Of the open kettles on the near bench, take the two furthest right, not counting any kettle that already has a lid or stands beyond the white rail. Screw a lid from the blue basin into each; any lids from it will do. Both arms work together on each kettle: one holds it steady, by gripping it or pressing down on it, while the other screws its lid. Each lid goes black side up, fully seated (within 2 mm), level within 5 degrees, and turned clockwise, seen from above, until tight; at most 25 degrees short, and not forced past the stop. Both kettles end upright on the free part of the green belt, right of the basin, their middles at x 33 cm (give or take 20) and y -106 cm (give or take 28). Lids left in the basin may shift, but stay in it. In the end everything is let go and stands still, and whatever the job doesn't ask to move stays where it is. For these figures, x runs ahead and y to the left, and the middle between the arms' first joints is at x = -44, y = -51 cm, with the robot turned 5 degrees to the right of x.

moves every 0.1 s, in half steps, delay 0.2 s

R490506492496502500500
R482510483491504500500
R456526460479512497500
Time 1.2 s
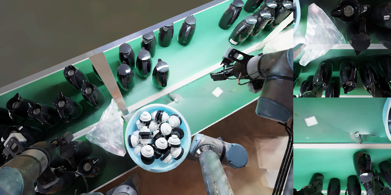C571 R579649334477588541412499453088 L414652259479589539412500452088

R433538440469516494500
R402554412454524493500
R381566393444530490500
R364574377438534489500
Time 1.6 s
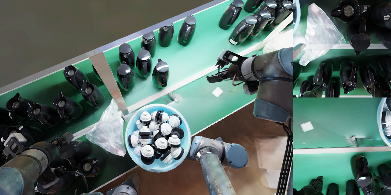C571 R575652330479591535410496457088 L414652259479589539412500452088

R356578368433536488500
R351580363432536487500
R349582360430536487500
R349582360428538486500
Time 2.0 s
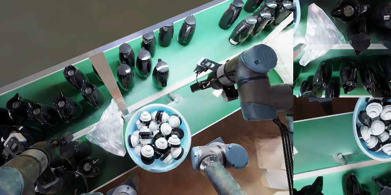C571 R561660318484598516405490469088 L414652259479589539412500452088

R347582359428538486500
R345582358428538486500
R345580358428538486500
R347580359430536487500
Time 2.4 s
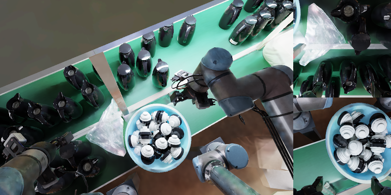C571 R540671300490598485401488490088 L414652259479589539412500452088

R346580361429536488500
R360582368435534489500
R374584376441530491500
R405588391456522492500
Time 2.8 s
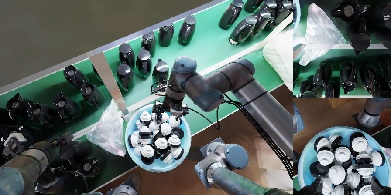C571 R521681283490590458401493508088 L414652259479589539412500452088

R427592405469516494500
R451588423481510497500
R469584435490506497500
R481568451494504499500
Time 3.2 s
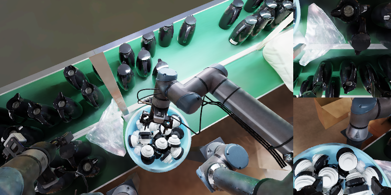C571 R509691269488580442402499519088 L414652259479589539412500452088

R488554464
R493536476
R496522486
R498512492
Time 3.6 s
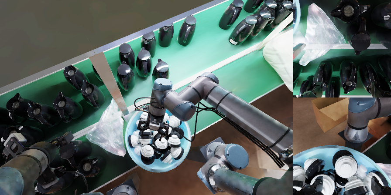C571 R506699263487578439402500521088 L414652259479589539412500452088

R499506497
hold
hold
hold
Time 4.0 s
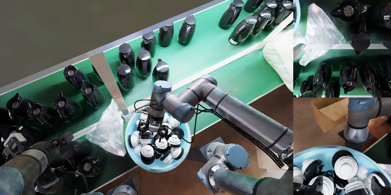C571 R505702262487578439402500521088 L414652259479589539412500452088

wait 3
R500504496
R498508492502500501500
R496516482504502502464
R494526474505502503464
R492532466507504504464
R490540460507504504490
R490540460507504504474
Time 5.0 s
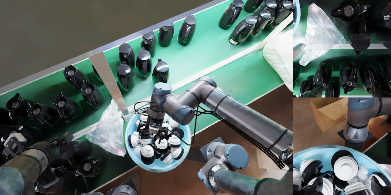C571 R505704260486579440402499522082 L414652259479589539412500452088

R491540463505502503491
R492536468
R494532474
R494522481502500501460
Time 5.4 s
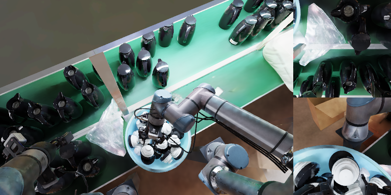C571 R504709255484580442403497523051 L414652259479589539412500452088

R496516486500500500460
R498510492500500500460
R498506495
R499504497500500500460
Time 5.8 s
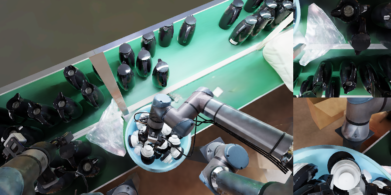C571 R503712253484580443403497523047 L414652259479589539412500452088

R499502497500500500470
R501502498500500500470
R501500498500500500470
hold
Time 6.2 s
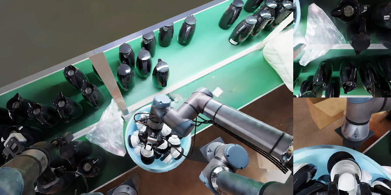C571 R503712252484580443403497523030 L414652259479589539412500452088

hold
R500494500
R502488501
R503470504
R502452508
R502426513
R503404515
R500384516501502503490 L503500499500502496500
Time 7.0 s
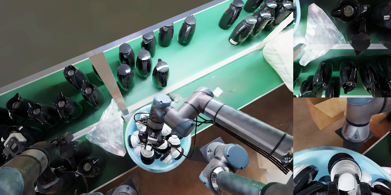C571 R503710252484580442403497524030 L414652259479589539412500452088

R498368517502504505490 L504502500499502493500
R488370514502512517490 L512504500498508478500
R479374509502518526490 L517504498497512469500
R466394504504526539490 L527506497495518451500
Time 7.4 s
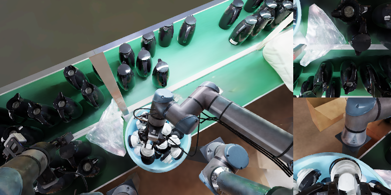C571 R503699254483580443403497524030 L414652259480590539412501453088

R454410500504534548490 L534508496493522439500
R446424498504540555490 L539508496493526430500
R443434496504544559490 L540506497494528424500
R440436497505544562490 L541506495493528421500
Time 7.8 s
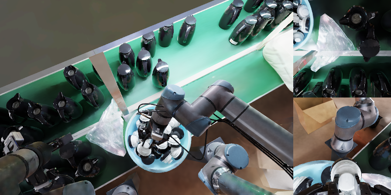C571 R500685255469578445406485532030 L417653258496592538410513457088

R441438495504546564490 L541504495494528419500
R441438495506546565490 L541504495492528418500
R442438493505546566490 L541502495493528416500
R443438491505544566490 L541502495493528416500
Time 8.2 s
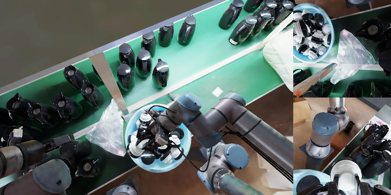C571 R493678254442568455420463548030 L422655257529590533414540467088

R444436490505544566490 L540502497492526418500
R447438489504542564490 L540502497492526418500
R458448489503534552490 L530500499495520438500
R454446488503538557490 L529500498495520438500
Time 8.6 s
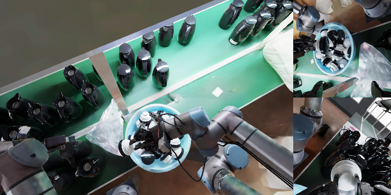C571 R485671254417548471445442561030 L428656256565572522432569476088

R451442489503542561490 L530502496494522437500
R448438490504544564490 L534502496493524430500
R439440491502544563490 L537504495491526424500
R431440492500542562490 L538502493491528422500
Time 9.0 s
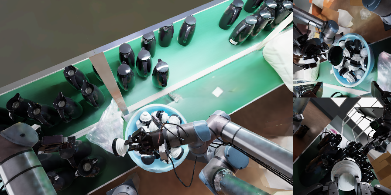C571 R480666254407533483464433565030 L431656256582554515449583479088

R428450494499534552490 L535502494493526425500
R424458497498524540490 L532500495493524430500
R436474499500514525490 L524500497494520444500
R444484501501508514490 L519500499496516457500
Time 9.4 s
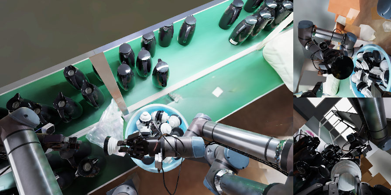C571 R471659253400509501494427568030 L436657255597523502478596480088

R462490502501504507490 L513500498498510471500
R476494503 L507500499498506483500
R486496504 L505498498499504490500
R494496503
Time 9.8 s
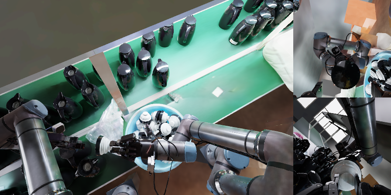C571 R464657253400501505503427568030 L439657255600503495496598479088

R496496503
R498496504
R499496502
hold
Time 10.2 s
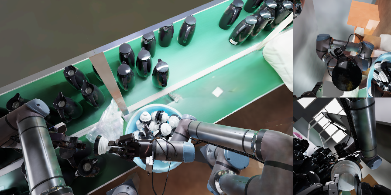C571 R463657253400500506504427568030 L439657255600500494499598479088

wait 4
L506502501
L513502498
L531502497
L549502495
L566502493
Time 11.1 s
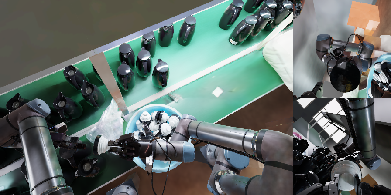C571 R463657253400500506504427568030 L440657255600500494499598479088

L576502491
L575502493
L570500493
L557500495
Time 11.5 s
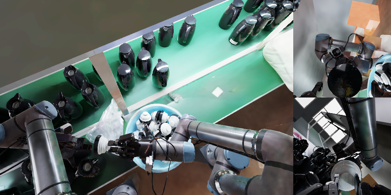C571 R463657253400500506504427568030 L447657254600500494499598479088

L548500496
L533500498
L523500499
L514500499
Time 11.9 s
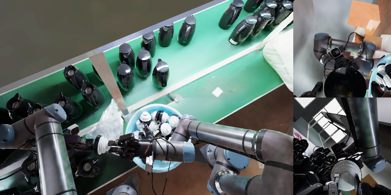C571 R463657253400500506504427568030 L454658253600500494499598479088

L507498499
L504498500502498501472
L503498499502498501472
L503498499502498501472
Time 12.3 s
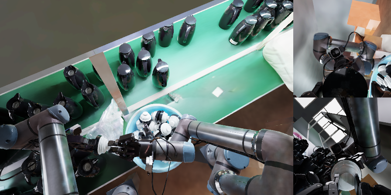C571 R463657253400500506504427568030 L456658253600500494499598479088

L500500500
L496500500500500500482
L496500500500500500482
L496500500500500500482
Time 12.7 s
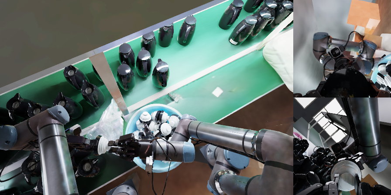C571 R463657253400500506504427568030 L457657253600500494499598479078

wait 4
R501500503499502502526
R501500503499502502526
R512498502499502502525
R525498500500500500526
R552500506504502497524 L488500500
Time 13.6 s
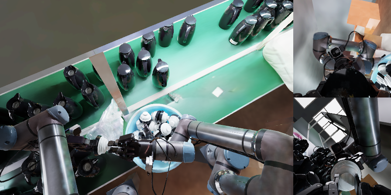C571 R463657253400500506504427568030 L456657253600500495499598479078

R574502506506502497508 L478500502
R593510542523512483532 L463504500499500511490
R604518576538520473532 L449510497500500521490
R608528632563528452532 L439520491499498543490
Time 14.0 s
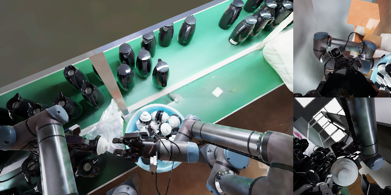C571 R468657253400501507504426567056 L455658253600500494498598479078

R610538677584536434532 L432530487501498564490
R621548708596534416521 L430536482501496585490
R633552726602530401505 L429542479502496599490
R654556726600518388500 L427546478502494608490
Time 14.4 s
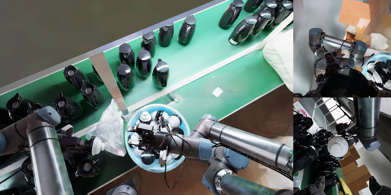C571 R480659268403514520497412548085 L449660252599515494484596479078

R672556722593508380500 L426548477502492613490
R690552707581494373500 L426550477503492616490
R707552696572484369500 L424548476503492618490
R722550677558468365500 L424548476503492618490
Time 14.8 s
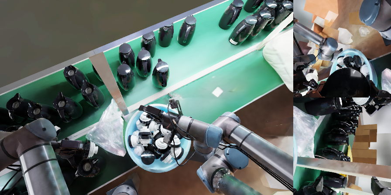C571 R497666295418541541460409511087 L441666249583556495445581480078

R735548661545458365500 L421546477503492618490
R746544638530444366500 L425548479505492612490
R755540617518432368500 L426548480506492606490
R760536593502418376500 L440552485505494587490
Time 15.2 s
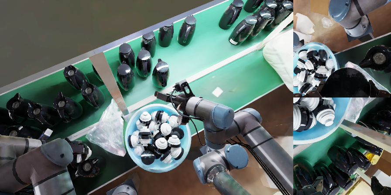C571 R520671317443565550421441486087 L432672245546589497413545479078

R762530571489408382500 L449556488504496571490
R749526550479404397500 L467550493504498548490
R735520533470404410500 L480546496502498529490
R694514517468416430500 L489532499501498514490
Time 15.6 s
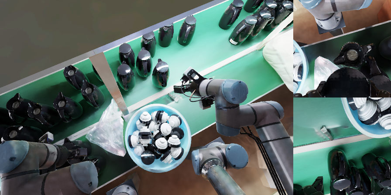C571 R543675328465583544409480465087 L425678243512599498403512477078

R654508507472430448500 L494520499501500507490
R600504500479454468500 L498512499
R558502498487472482500 L498506499
R530500499491486491500
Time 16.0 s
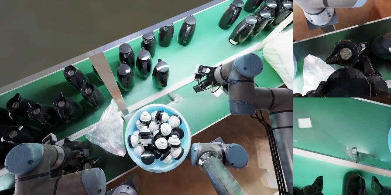C571 R569678333485596525424505435087 L423682243501600500403501476078

R514500499496494495500
R507500499
R504500500
hold
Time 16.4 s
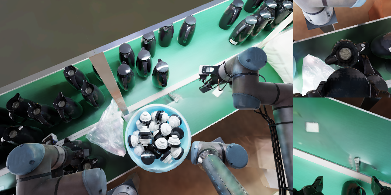C571 R576678333489598518433506426087 L423683243500600500403500476078

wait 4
L502502496500506500490
L501504494500514500490
L504510484500536500490
L505516475500554500490
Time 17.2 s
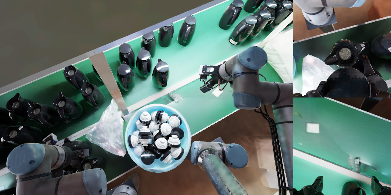C571 R576678333490598518433506426087 L423683242500600500403500477078

L508522465500578500490
L509528459500596500490
L510532453500610500490
L509534450500618500490
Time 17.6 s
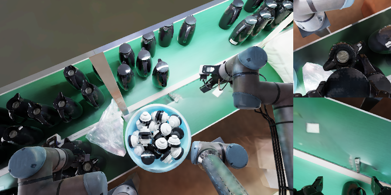C571 R576678333490598518433507426087 L423685240500600500400500498078

L510536448500618500490
L510538448500618500490
L509544455500604500490
L508550461500590500490
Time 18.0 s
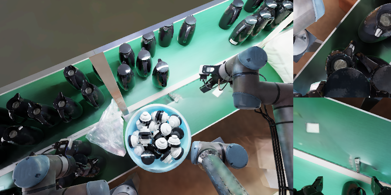C571 R576678333490598518433506426087 L425689234500600500410500544078

L506556472500564500490
L503560481500544500490
L501558489500524500490
L501556494500514500490
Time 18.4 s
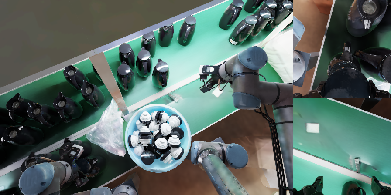C571 R576678333490598518433506426087 L426694229500600500432500573078

L499548497500506500490
L499540497
L500528500
L500520500
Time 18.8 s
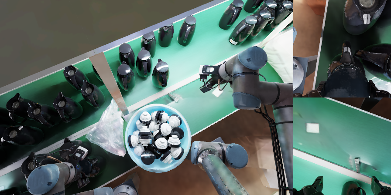C571 R576678333490598518433506426087 L426701228500600500440500580078

L500514500
L501510498
L500506500
hold
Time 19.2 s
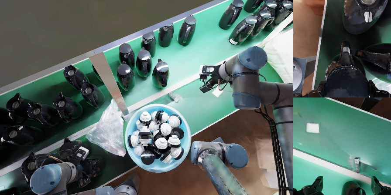C571 R576678333490598518433506426087 L426704228500600500440500580078

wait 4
L501498498
L501496498
L501496498501500498514
L501496498501500498510
L492494493503500495510
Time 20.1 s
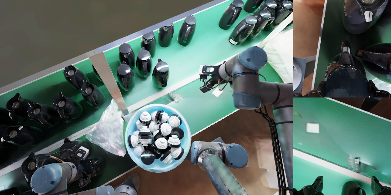C571 R576678333490598518433506426087 L426704228500600500440500580078

L483492489507500492510
L465488476513500484505
L449484468520500477500
L442488461523500471500
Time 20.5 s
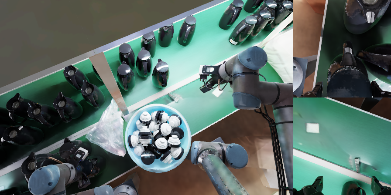C571 R576678333490598518433506426087 L426704227501600500440501580087

L437494456526500469500
L443506462525500471460
L449518468524500472460
L461530476521500478460
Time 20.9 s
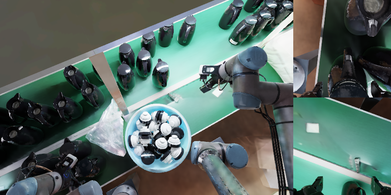C571 R576678333490598518433506426087 L419704222514599508440502580087

L468538483518500480490
L481546489515500485465
L491556495511500488480
L501558503508500493489
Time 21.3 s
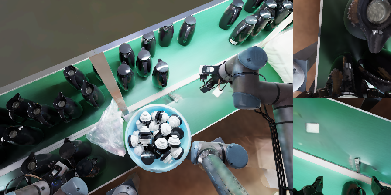C571 R576678333490598518433506426087 L414707219524596517440501580051

L508558507505502496489
L510548508
L508540507
L506526506
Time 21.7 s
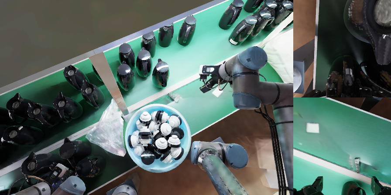C571 R576678333490598518433506426087 L414714219528594520440501580036

L504516505
L501508503502500501464
L501504503502500501464
L501502503500500500464
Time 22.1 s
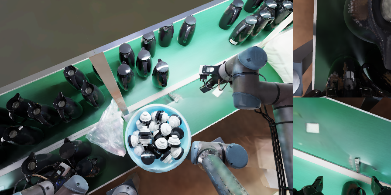C571 R576678333490598518433506426087 L415717219528594520440501580036

hold
L499500502500500500480
L499500502500500500481
L500500500500500500481
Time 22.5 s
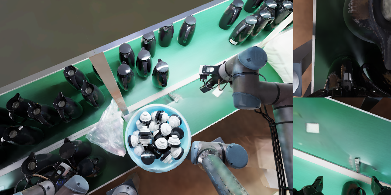C571 R576678333490598518433506426087 L415718219528594521440500580019

L500500500500500500481
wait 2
L502492501
L504486500
L514456503
L522428505
L534382512501498503490
L549346515
